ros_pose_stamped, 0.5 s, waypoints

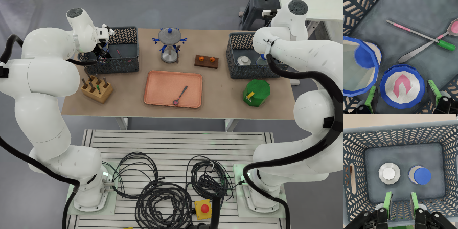R 582 -416 178, 34 -2 -94, -4 -100 0, 30. L 615 403 36, 10 -8 -99, -58 -82 1, 81. Camera -226 25 1047, 45 0 -89, 1 -100 1
right_pose: {position: {x: 0.5824, y: -0.4163, z: 0.1783}, orientation: {x: 0.985, y: -0.019, z: 0.172, w: 0.005}}
right_gripper: {position: 0.0303}
left_pose: {position: {x: 0.6152, y: 0.4025, z: 0.0355}, orientation: {x: 0.951, y: -0.303, z: 0.062, w: 0.024}}
left_gripper: {position: 0.0812}

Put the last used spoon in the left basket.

right_pose: {position: {x: 0.5823, y: -0.4164, z: 0.1780}, orientation: {x: 0.985, y: -0.019, z: 0.173, w: 0.005}}
right_gripper: {position: 0.0302}
left_pose: {position: {x: 0.6068, y: 0.3881, z: 0.1280}, orientation: {x: 0.951, y: -0.303, z: 0.062, w: 0.023}}
